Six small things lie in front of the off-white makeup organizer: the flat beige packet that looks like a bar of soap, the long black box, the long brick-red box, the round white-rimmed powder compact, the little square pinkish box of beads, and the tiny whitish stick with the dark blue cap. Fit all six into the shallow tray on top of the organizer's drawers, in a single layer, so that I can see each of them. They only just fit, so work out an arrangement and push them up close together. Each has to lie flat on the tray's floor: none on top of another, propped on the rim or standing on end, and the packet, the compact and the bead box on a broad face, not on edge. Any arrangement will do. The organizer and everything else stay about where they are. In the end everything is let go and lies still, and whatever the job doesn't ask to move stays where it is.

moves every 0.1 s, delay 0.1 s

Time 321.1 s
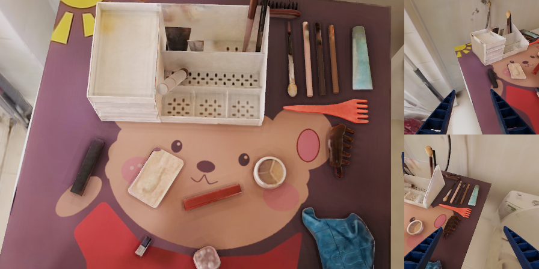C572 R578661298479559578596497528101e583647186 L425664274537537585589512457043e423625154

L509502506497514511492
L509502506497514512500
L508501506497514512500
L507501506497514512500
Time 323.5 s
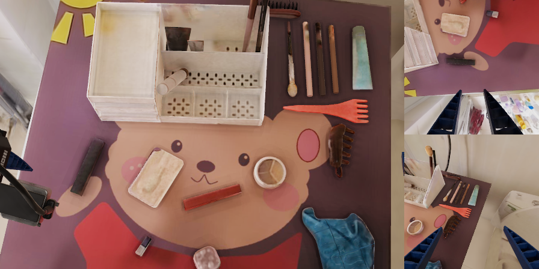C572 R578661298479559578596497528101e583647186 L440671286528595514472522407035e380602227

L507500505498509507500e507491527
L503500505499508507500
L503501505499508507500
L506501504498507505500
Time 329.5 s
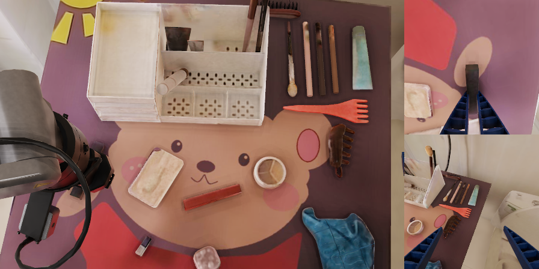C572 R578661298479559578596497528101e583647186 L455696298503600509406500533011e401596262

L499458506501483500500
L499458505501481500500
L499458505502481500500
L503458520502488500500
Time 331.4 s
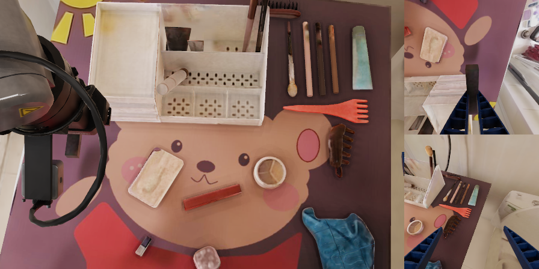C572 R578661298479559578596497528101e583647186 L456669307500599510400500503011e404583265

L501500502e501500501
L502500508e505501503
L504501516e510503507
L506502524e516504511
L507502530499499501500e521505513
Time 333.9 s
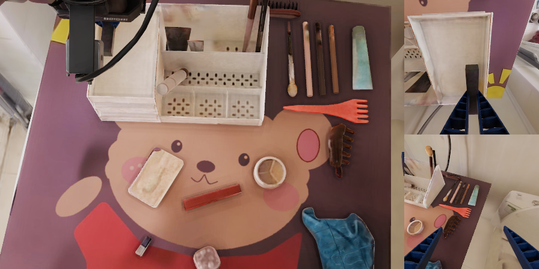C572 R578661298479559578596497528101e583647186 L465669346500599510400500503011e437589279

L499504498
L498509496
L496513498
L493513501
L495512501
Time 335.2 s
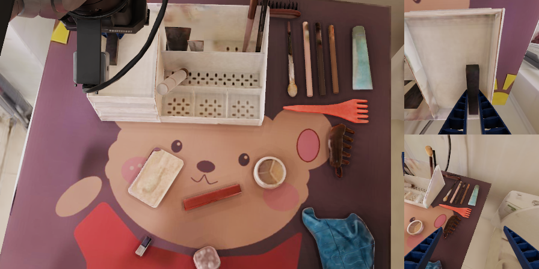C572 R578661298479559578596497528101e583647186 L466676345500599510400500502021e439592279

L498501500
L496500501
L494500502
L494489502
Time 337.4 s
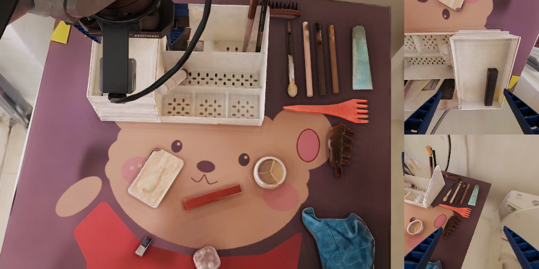C572 R578661298479559578596497528101e583647186 L479668336500600509400500499100e439584279

L537506459e506496500
L536505455500500500500e505495500
L533505451e506495500
L528504450e506495500
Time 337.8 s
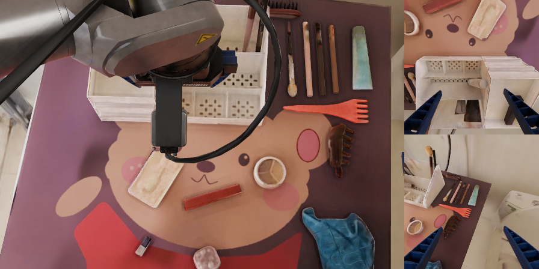C572 R578661298479559578596497528101e583647186 L494670318499600509400499497100e441583279

L523504450500500500500e506496500
L519504452e506496500
L515503454e506496500
L510502459500500499500e504496500
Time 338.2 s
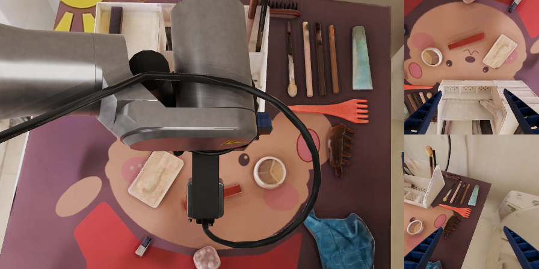C572 R578661298479559578596497528101e583647186 L503672298499600509400499496100e443581279

L506501467e503497500
L503501476e503498500
L502500486e502499500
L501500494e501500500
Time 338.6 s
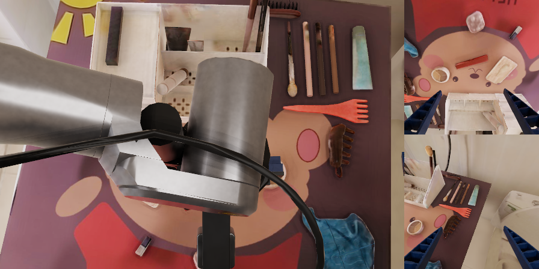C572 R578661298479559578596497528101e583647186 L504672287500600509400500496100e444580278

hold
hold
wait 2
L501514502498495499500e501513501
L502546504494484499500e504540503
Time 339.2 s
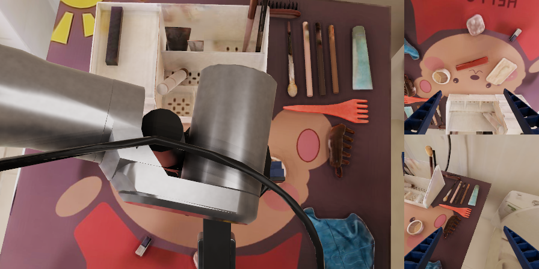C572 R578661298479559578596497528101e583647186 L505673287500600508400501494100e445585278

L499573500492476499500e507561500
L496566494493481500500e505553497
L496533494496492501500e502526497
L499508498
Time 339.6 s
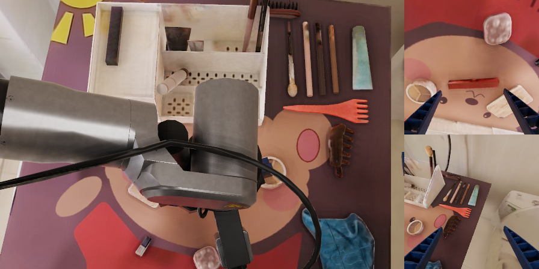C572 R578661298479559578596497528101e583647186 L505695287500600500405500470100e446599279

hold
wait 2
L499507501
L499513501
L498514500499499500500
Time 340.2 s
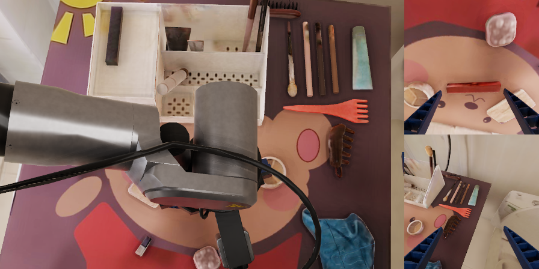C572 R578661298479559578596497528101e583647186 L505698287500600500405500469100e447601278

L499509500
L499505500
L499503499500501500487
L499502500500500500487
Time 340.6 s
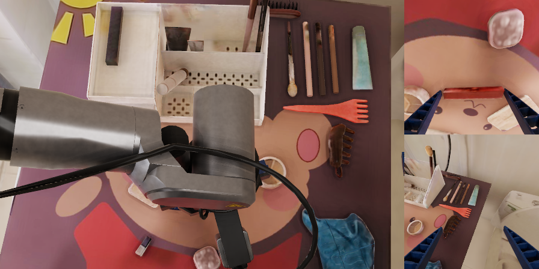C572 R578661298479559578596497528101e583647186 L505700288500600500405500469095e447603278

L499501499500500500492
L499501499500500500495
L499501500500500500495
L499501500500500500495
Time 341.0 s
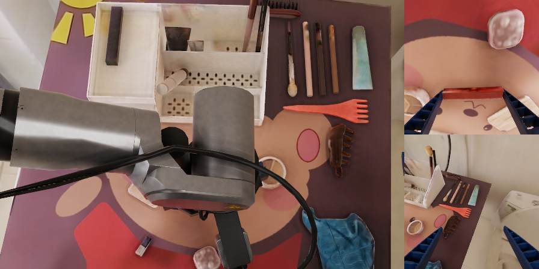C572 R578661298479559578596497528101e583647186 L505700287500600500405500469092e447601278

L499487500500500500505
L499473500
L490460518501491500500e489468504
L481456531501483500500e483464503
L476454539502480500500
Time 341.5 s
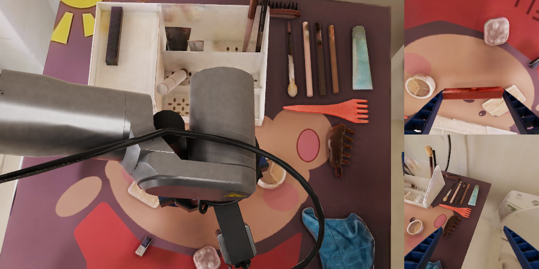C572 R578661298479559578596497528101e583647186 L502687291500600499409500459092e444594279

L477455538501479500500
L477455538501479500500
L478455537501479500500e490467496
L487473523501488500500e495476497
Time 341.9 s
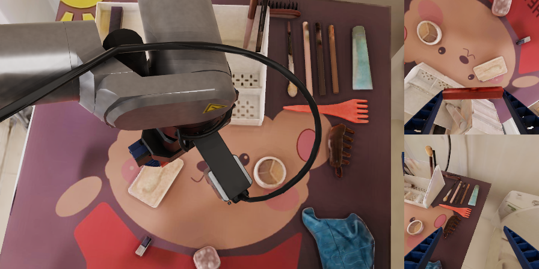C572 R578661298479559578596497528101e583647186 L493669304500600498425499434092e438584278

L494490511502496500500
L497499501
L497499502
L497499502
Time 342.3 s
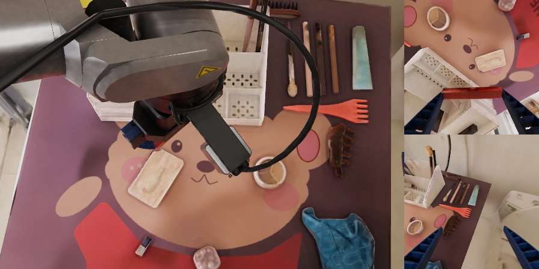C572 R578661298479559578596497528101e583647186 L492667307500600500427500432090e438580278

L497499502
L497499502
L497499502
L497499502
L498499501
hold
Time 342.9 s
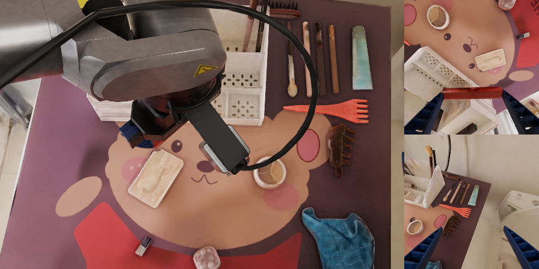C572 R578661298479559578596497528101e583647186 L491667307500600500427500431090e437580278

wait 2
L498500503500498500500e501501500
L496502509499494500500e502502501
L492504517499488501500e505504501
L488506522498484502500e508506502
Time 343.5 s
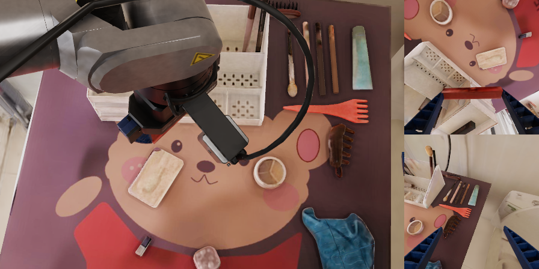C572 R578661298479559578596497528101e583647186 L489667311500600500434500425090e438580278

L486507525498480501500e511507502
L483507529499477501500e511507502
L481506530499476501500e512508502
L480505530499476501500e513509501
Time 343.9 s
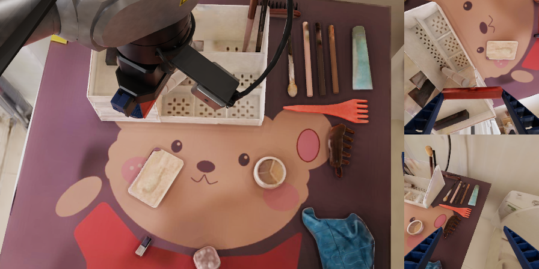C572 R578661298479559578596497528101e583647186 L482668323499600498462498408090e441582279

L480503528500477500500e512509501
L481501524501479500500e510507501
L483500520502483500500e508506500
L488500515501487500500e507506500
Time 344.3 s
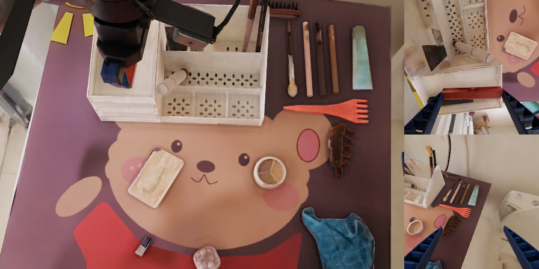C572 R578661298479559578596497528101e583647186 L473668334500600500492500400090e445585279

L495501508500493500500e507505500
L500502501e503502500
L502503498
L502502498
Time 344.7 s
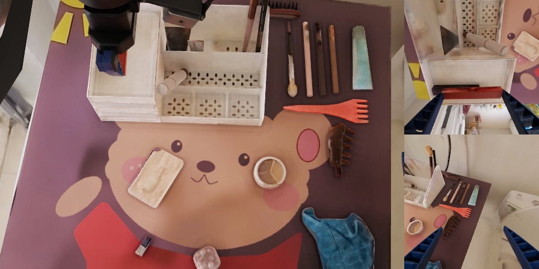C572 R578661298479559578596497528101e583647186 L471668337500600500499500400090e446586279

L502502498
L502502498
L502502498
L502502498
L502502499
L502502499
L502502498
L502502498
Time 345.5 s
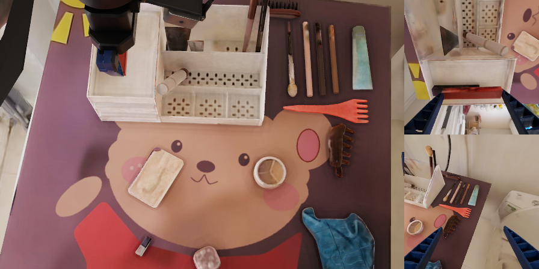C572 R578661298479559578596497528101e583647186 L471668336500600500498500400090e447586279

hold
hold
L501501499
L501501499
L501501499
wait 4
L500506499
L500511498500499500500
L499514499
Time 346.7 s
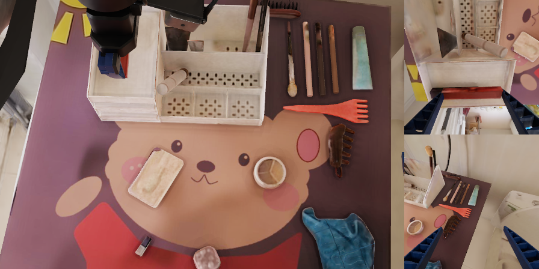C572 R578661298479559578596497528101e583647186 L471670336500600500499500400090e447587279

L499514500
L500512500
L500510500
L494506502
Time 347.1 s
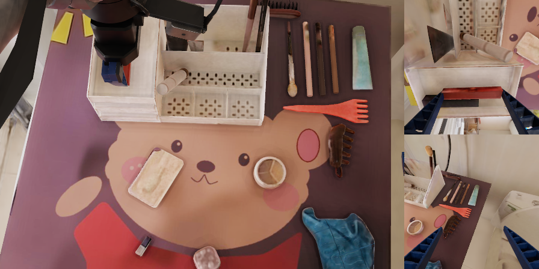C572 R578661298479559578596497528101e583647186 L471675336500600499499499400090e447590279

L487503503
L489500503
L486500503
L485500503
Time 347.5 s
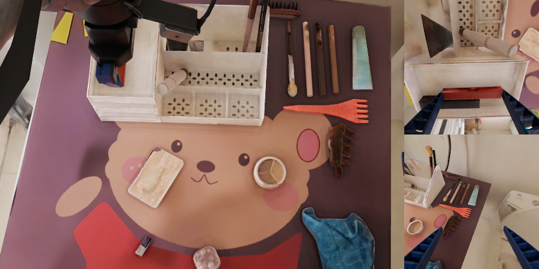C572 R578661298479559578596497528101e583647186 L469676336500600499498499400090e445590279

L486500503
L492501502
L495501501
L495501501501499500514
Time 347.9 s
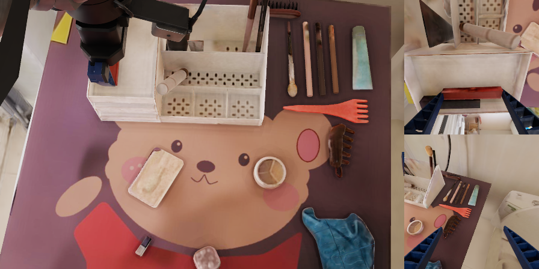C572 R578661298479559578596497528101e583647186 L466676336500600499498499400090e444590279

L495501501501499500512
L495501502500499501508
L495501502
hold
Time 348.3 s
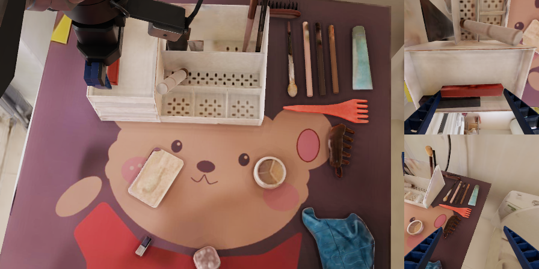C572 R578661298479559578596497528101e583647186 L465676337500600500499500400100e443590279

hold
hold
L500497500507501499500
L500493500513501499500
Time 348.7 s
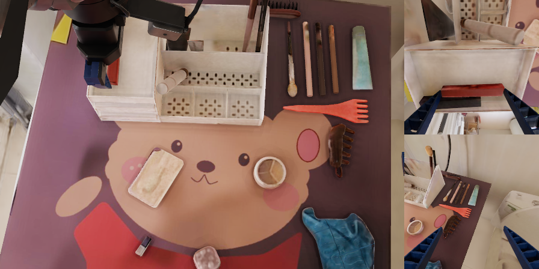C572 R578661298479559578596497528101e583647186 L466677337500600503499503400100e440588278

L497489500516500499500
L497489501516500500500
L497493506509501500500
L497496512
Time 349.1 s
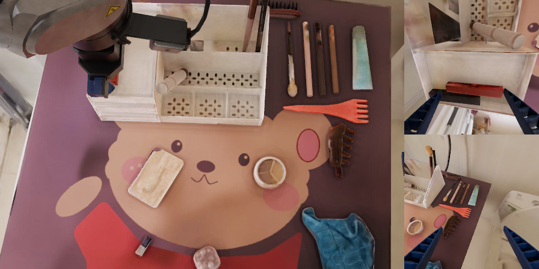C572 R578661298479559578596497528101e583647186 L466674337500598522498522402100e430580277

L498498516
L502500513e507514503
L502499513e507514503
L503500513
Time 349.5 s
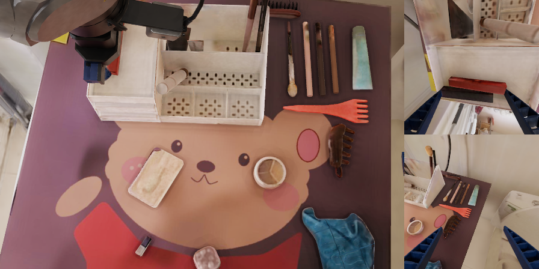C572 R578661298479559578596497528101e583647186 L465673343500597522498522403100e431583277

L502500509
L502500505
L501490501493500500500
L502480498487500500500
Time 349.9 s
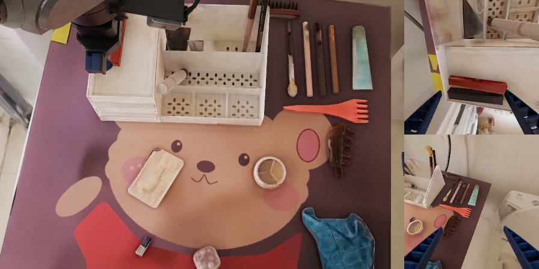C572 R578661298479559578596497528101e583647186 L464673345500598517497517402100e436585278

L503482498491498499500
L504491497497499499500
L501496495498500500500
L500495495
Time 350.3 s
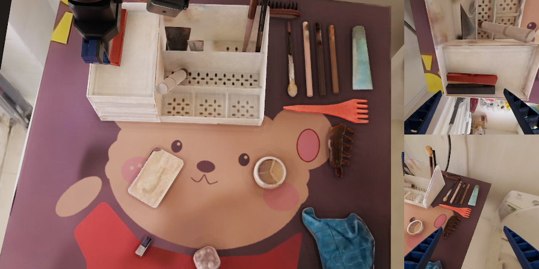C572 R578661298479559578596497528101e583647186 L465669343500600508498508400100e442587279

L499495497498499500500
L498495497e502495500
L500496497499500500500
L498496497
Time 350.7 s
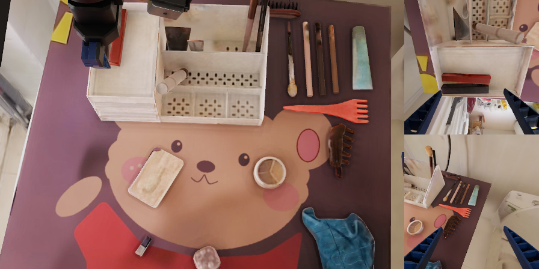C572 R578661298479559578596497528101e583647186 L466668340500600505498505400100e443586279

L496496499499499500500
L497496499
L499497499499499500500
L499497498
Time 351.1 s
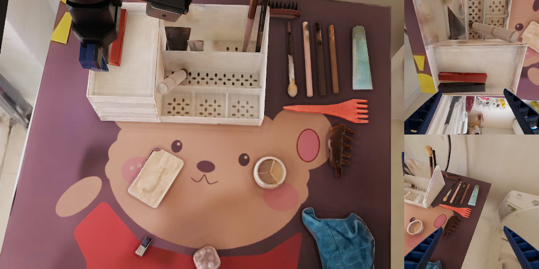C572 R578661298479559578596497528101e583647186 L465667339500600503499503400100e442585279

L500496498499500500500
L500496498
L500496499499500499500
L500496498
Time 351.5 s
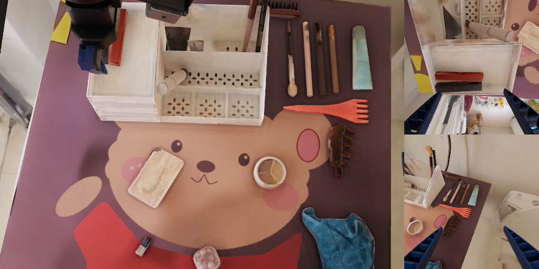C572 R578661298479559578596497528101e583647186 L465666338500600501498501400100e443585279

L499497498499499500500
L499497498
L499497501
L500497501
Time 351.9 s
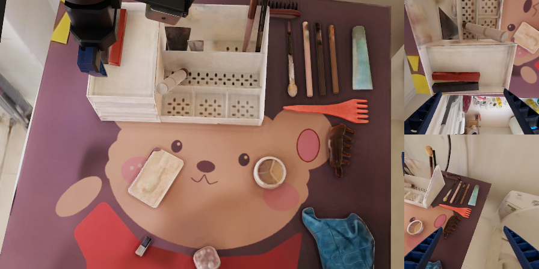C572 R578661298479559578596497528101e583647186 L465666337500600500499500400100e443585279

L499497502
L499498501
L499498501
L499498502
L498497503
